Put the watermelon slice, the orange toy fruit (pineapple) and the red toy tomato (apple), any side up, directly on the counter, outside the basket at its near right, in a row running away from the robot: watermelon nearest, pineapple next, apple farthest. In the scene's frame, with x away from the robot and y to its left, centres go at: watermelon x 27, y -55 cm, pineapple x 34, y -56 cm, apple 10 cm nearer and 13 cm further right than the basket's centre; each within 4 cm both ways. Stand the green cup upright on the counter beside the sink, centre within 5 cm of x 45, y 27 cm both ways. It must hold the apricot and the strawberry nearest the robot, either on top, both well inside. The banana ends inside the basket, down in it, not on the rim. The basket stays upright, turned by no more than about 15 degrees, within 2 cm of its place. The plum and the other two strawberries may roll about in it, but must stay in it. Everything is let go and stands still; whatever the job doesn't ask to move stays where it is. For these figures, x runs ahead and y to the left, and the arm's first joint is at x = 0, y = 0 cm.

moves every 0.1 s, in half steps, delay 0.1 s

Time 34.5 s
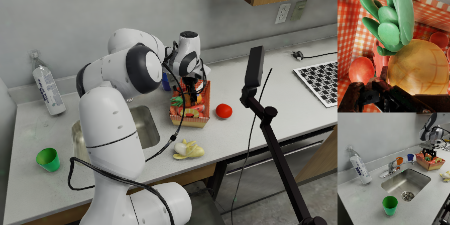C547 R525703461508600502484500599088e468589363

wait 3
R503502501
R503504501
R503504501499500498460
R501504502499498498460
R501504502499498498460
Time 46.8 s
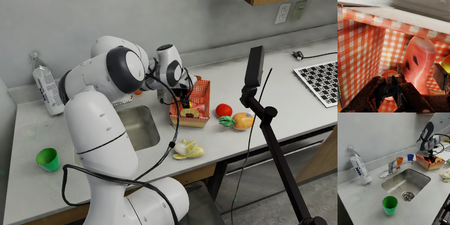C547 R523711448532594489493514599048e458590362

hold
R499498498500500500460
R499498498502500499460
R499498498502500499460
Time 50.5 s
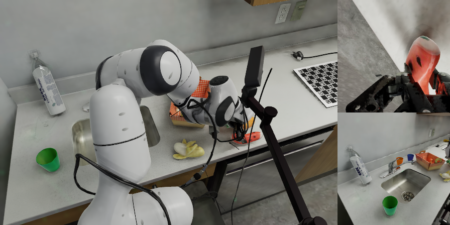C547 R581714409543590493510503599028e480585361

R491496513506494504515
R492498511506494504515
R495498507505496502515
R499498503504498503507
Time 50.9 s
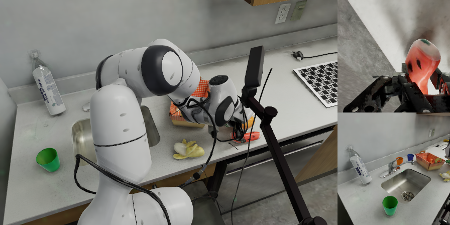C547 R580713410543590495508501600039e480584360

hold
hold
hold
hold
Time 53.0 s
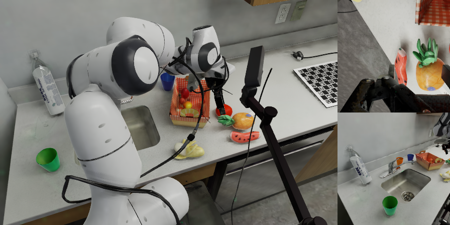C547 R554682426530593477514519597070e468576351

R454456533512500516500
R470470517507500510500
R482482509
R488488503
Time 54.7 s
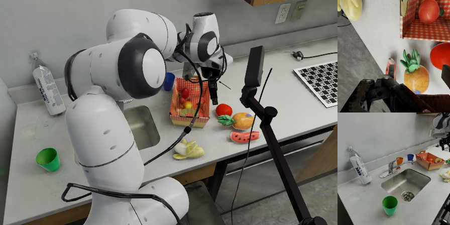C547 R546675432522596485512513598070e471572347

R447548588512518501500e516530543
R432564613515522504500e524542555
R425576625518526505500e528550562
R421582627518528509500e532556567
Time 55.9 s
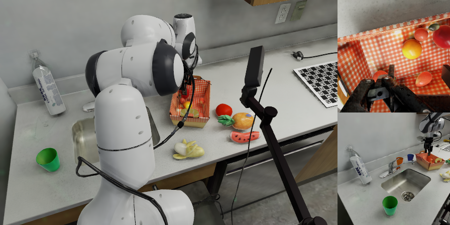C547 R520688462508600496535500594070e479581358

R507530510
R506528508
R505520506
R503510505
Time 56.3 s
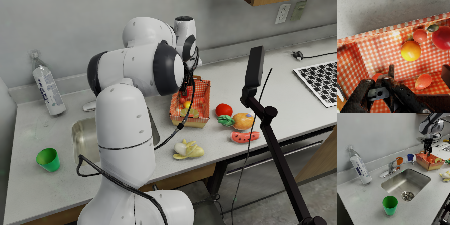C547 R520691463508600497537500593070e479582359

hold
R500494500
R499494498
R498496496
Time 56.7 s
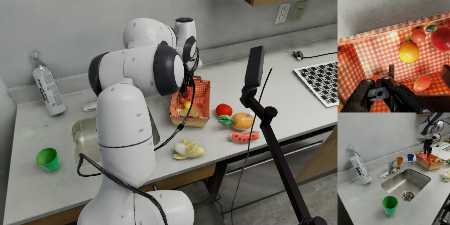C547 R521692464508600497537500593070e479584360

R500498496
R500498496
R500498496
R497498495
R497498495
R497498495
R497498495
R497498495
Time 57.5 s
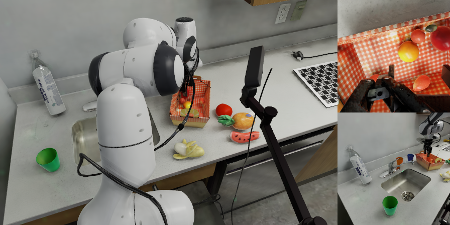C547 R521692464508600497536500593070e479584360

R497498495
R497498495
R497498495
R497500495
R497500495
R498500496
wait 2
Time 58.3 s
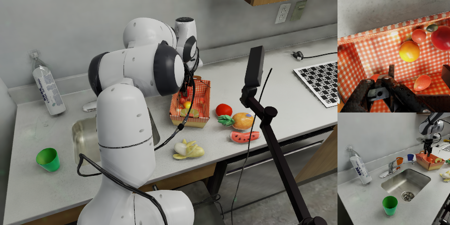C547 R521692464508600497536500593070e479583359

hold
R503520496499500498492
R504538494499498498492
R508568494499498498495
R512590501
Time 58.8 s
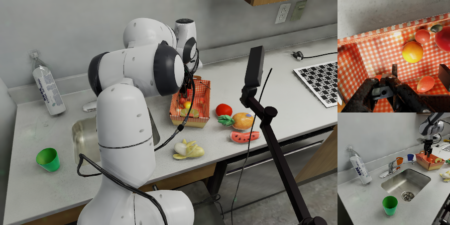C547 R520694462507600496536501593062e479584360

R515598508
R520598513
R519582517
R519568517
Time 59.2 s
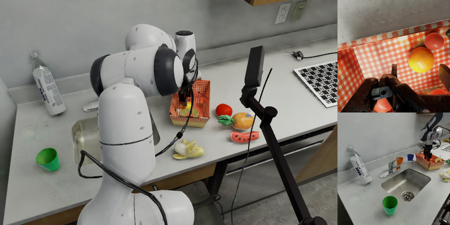C547 R520706460507600495536502593063e479587362

R518554518
R516548519
R514534520
R513526518
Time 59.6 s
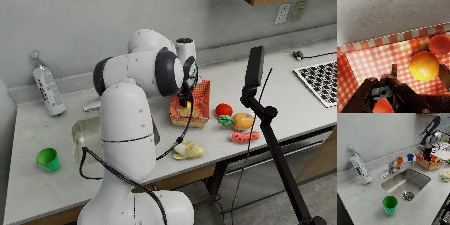C547 R521713460507600495536502593063e480590365

R511520519
R511518519
R511518519
R511518519
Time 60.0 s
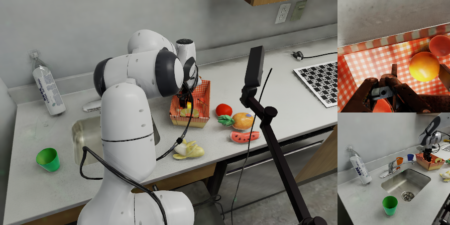C547 R521714460507600495536502593063e480591365

R512516516
R509510514
R505502511
R502498508
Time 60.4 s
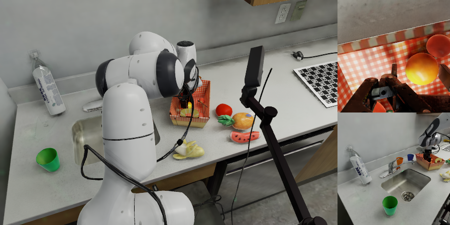C547 R523716461508600496536501593063e480592366

R500494504
R498496501
R498498496
R498500496
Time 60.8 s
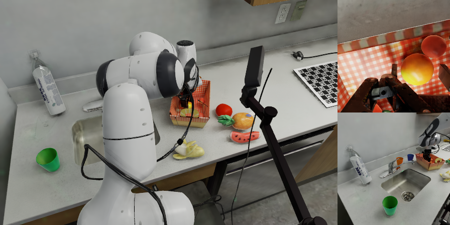C547 R523716463509600497535500594063e480593367

R499500494
R499500494
R499500494
R497500495
R497500495
R497500495
R497500495
R497500495
R498498496
R498498496
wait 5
R499496498501500502460
R499496498501500502460
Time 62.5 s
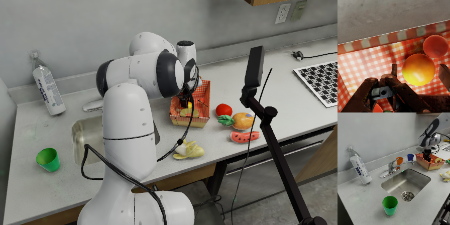C547 R523716462508600497535500594061e480593367

R499496498500500500460
R502496499500500500460
R502498499500500500460
R500498500500500500460
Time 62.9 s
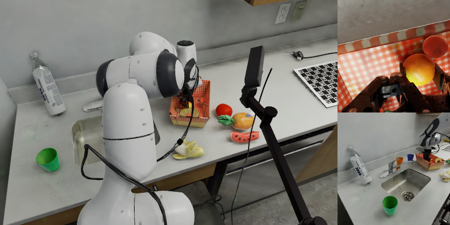C547 R523716462508600497536500593042e480593367

R499480498500500500460
R498462501
R494426501
R494396501
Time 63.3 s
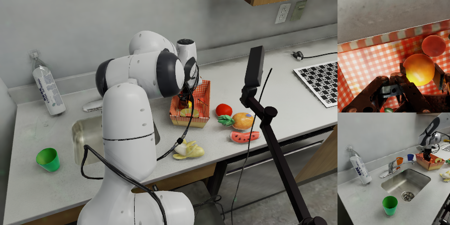C547 R522713462507600497536500593042e480591365

R488358499500484500490
R485330496499468498490
R465324474500452500490
R449330454500444500490
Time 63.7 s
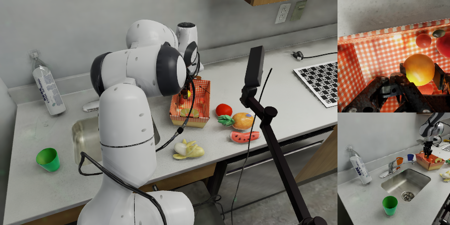C547 R519693463505600498527501596042e480582358

R420374417500442500490
R398414385498442501490
R380448362498444501490
R374464350498444501490
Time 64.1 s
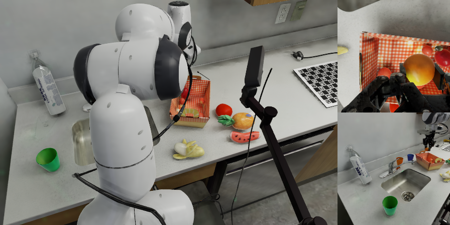C547 R507673453502600499498501600042e480569342

R374470350503446501490
R377472355505446502490
R372474364507450501490
R370478374507454501490
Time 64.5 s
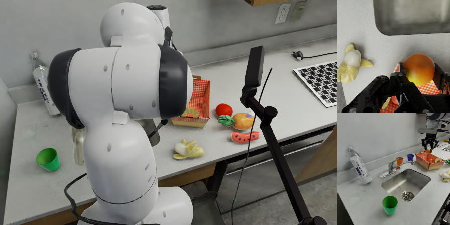C547 R486668431500600496470503595042e480560322

R363484386509466500490
R359488397510478497490
R356494410509488496490
R353498420509494496490
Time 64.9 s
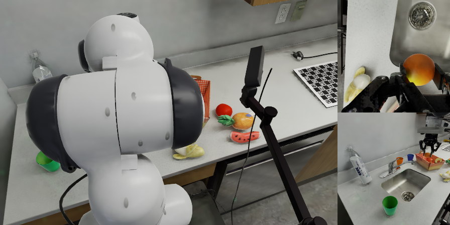C547 R463665412498600496452502588042e482557304

R350502428509498496490
R346504434510500497490
R340510440508500498490
R333514443507500501490
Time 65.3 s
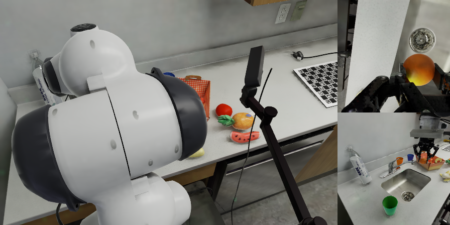C547 R439666398501600497446503584042e482557296

R327522450505500502490
R324532458504502505490
R321546469504502503490
R316558478502502504490
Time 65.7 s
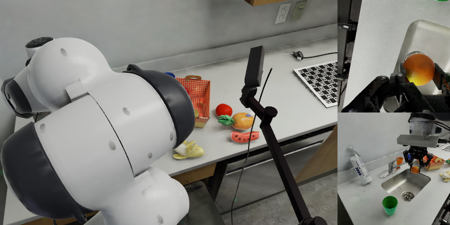C547 R415668386501600499442501582042e479557296

R312566489501502502490
R308570493499500503490
R338584505
R369594514
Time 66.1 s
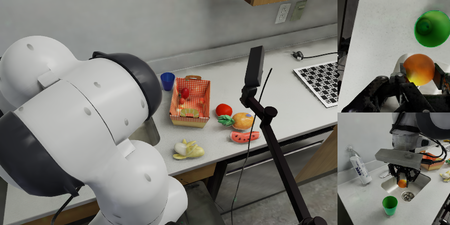C547 R391677378501600500439500579042e470558305

R415588526501506502490
R443576530503506501490
R461548530503506501490
R467524529505508502490
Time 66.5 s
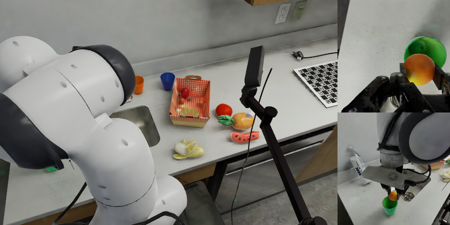C547 R382689377500600498438502579042e461560315

R471508527505508502490
R473502526505508502490
R475504526505506502490
R476504523505506502490
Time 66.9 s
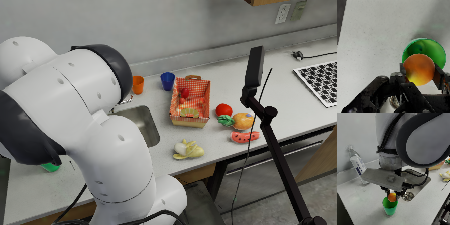C547 R381690377500600498439502579042e460561317

R478506519504506500490
R485508514
R491506509
R498504505
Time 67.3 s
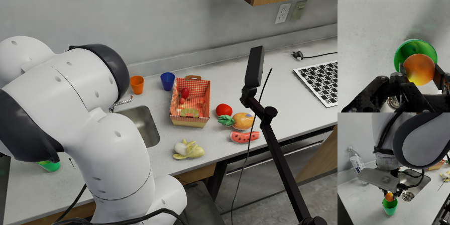C547 R378691380500600500441500581042e458562318

hold
hold
R503496496
R501496497
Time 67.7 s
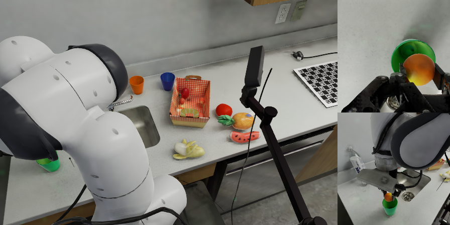C547 R377691380500600500441500581042e457562319

R503496496
R504496498
R504496498
R504496498
R504496498
R504496498
R504498498
R504500498
R505500497
R505502497
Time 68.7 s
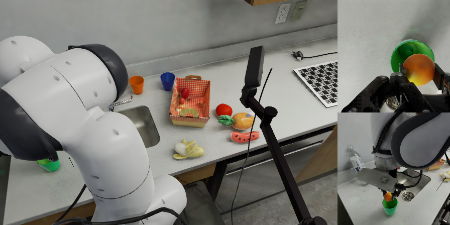C547 R377691381500600500441500581042e458562319

R505502497
R504500498
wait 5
R502516499
R503532501
R501544502
